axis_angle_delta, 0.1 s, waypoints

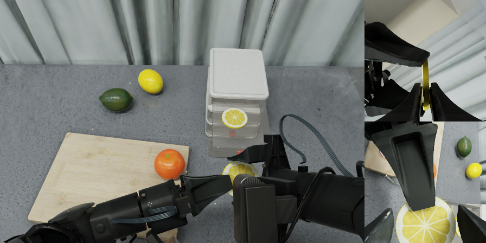R 222 -75 237, 50 54 -68, 77 8 63, 57. L 220 -51 226, 32 -94 9, 59 12 -80, 5. Camera 2 4 653, 62 2 -78, 3 -100 0

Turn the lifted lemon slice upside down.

right position: 0.0 0.0 -0.1; rotation: -0.40 -0.33 -0.85 0.2; gripper: 8.0
left position: -0.1 0.0 0.0; rotation: -0.97 0.22 0.13 0.7; gripper: 0.0
